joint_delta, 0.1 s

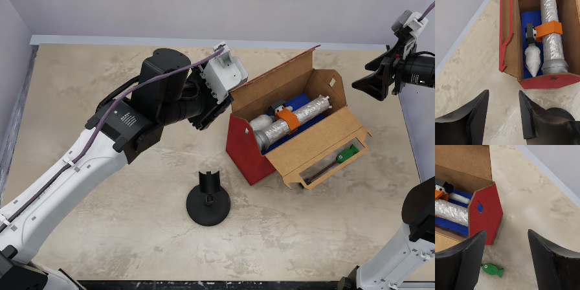R joints -22 115 116 -63 -61 -56, 473 -340 248, 53 73 -44, 80 -60 -2, 61. L joints -37 96 92 -25 12 20, 381 -6 275, 56 -68 -47, -82 -53 -20, 40. Camera 13 10 862, 41 -3 -91, 0 -100 3

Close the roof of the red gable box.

R500499496503500500458 L487535538505480521501
